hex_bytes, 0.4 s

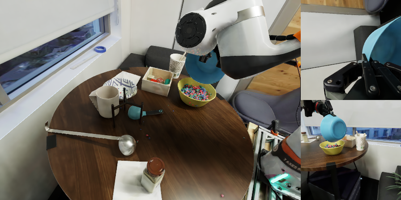R 275 213 603, 53 35 77, -18 94 -30, 4. Camera 459, 8 65 75, 99 -12 0

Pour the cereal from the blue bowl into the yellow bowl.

82879E93428771371FFF5
